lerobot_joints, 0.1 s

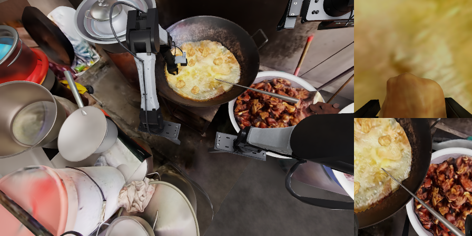R joints -7 79 97 -78 -7 -12, 304 -209 542, 50 6 -87, 12 -99 0, 98. L joints 9 141 89 -37 12 81, 429 224 134, 6 -21 -98, -95 -31 1, 52. Camera -84 4 798, 26 19 -95, 24 -96 -12
{"right_j1.pos": -7.2, "right_j2.pos": 79.0, "right_j3.pos": 96.6, "right_j4.pos": -78.2, "right_j5.pos": -6.9, "right_j6.pos": -11.7, "right_grip.pos": 100, "left_j1.pos": 9.0, "left_j2.pos": 141.1, "left_j3.pos": 89.0, "left_j4.pos": -36.7, "left_j5.pos": 12.2, "left_j6.pos": 80.5, "left_grip.pos": 53}

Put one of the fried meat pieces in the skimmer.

{"right_j1.pos": -7.2, "right_j2.pos": 79.0, "right_j3.pos": 96.6, "right_j4.pos": -78.2, "right_j5.pos": -6.9, "right_j6.pos": -11.7, "right_grip.pos": 100, "left_j1.pos": 9.2, "left_j2.pos": 140.9, "left_j3.pos": 88.2, "left_j4.pos": -36.5, "left_j5.pos": 11.6, "left_j6.pos": 80.2, "left_grip.pos": 47}
